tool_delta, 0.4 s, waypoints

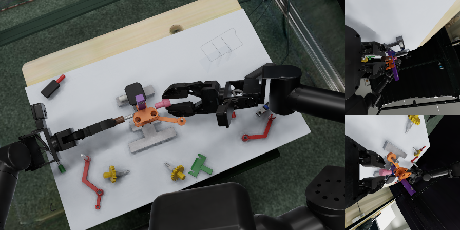R -6 970 323, -94 34 -1, -26 -71 65, 27. L -171 965 256, 93 3 38, 13 -96 -25, 20. Camera 1046, 1 96 28, 100 -1 0

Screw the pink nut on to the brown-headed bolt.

R500500499500500500473 L499500508500500500480
